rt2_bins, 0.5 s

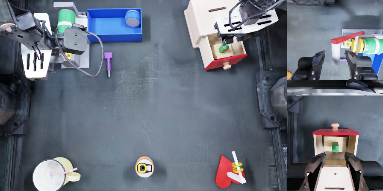R 159 -258 134, -1 0 -100, -20 98 0, 39. L 95 241 179, 0 1 -100, 100 2 0, 47. Camera -108 3 744, 18 0 -98, -2 -100 0

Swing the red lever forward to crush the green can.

0 129 128 119 128 126 118 93 129 128 128 126 128 129 245
